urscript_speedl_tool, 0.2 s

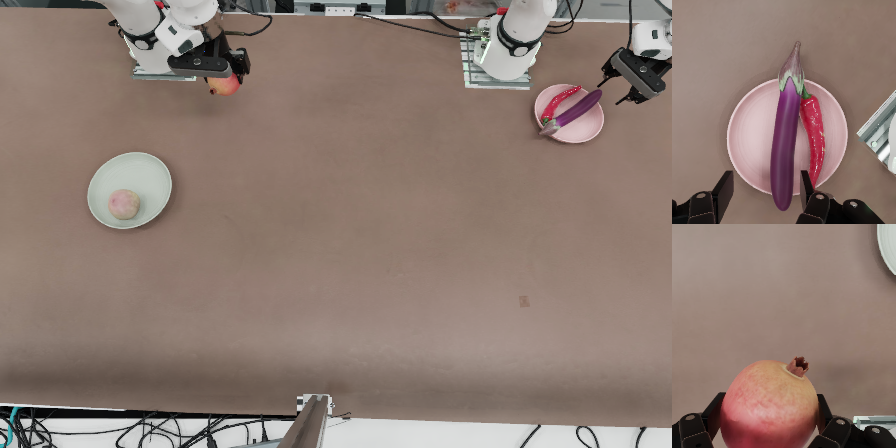R -272 814 644, -1 100 4, -100 -1 6, 78. L 701 865 645, -7 99 9, -63 -11 77, 60. Camera 1034, 0 95 32, 100 0 0

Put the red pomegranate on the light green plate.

speedl(in_tool([0.071, 0.113, 0.024, 0.00, 0.00, 0.00]), a=5) # right
rq_move(146) # right
speedl(in_tool([0.000, 0.000, 0.000, 0.00, 0.00, 0.00]), a=5) # left
rq_move(82) # left
